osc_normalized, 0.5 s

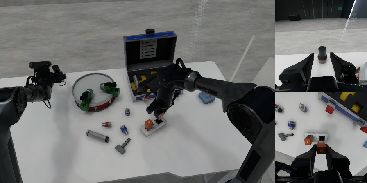R 309 -130 100, 4 3 -100, 51 -86 0, 24. L 588 338 92, 94 7 -34, 7 -100 0, 50. Camera -107 13 723, 65 -8 -76, -10 -99 2

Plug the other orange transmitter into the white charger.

[-0.001, -0.006, -0.067, -0.005, 0.020, 0.003, 1.00, 0.000, 0.000, 0.000, 0.000, 0.000, 0.000, -0.02]
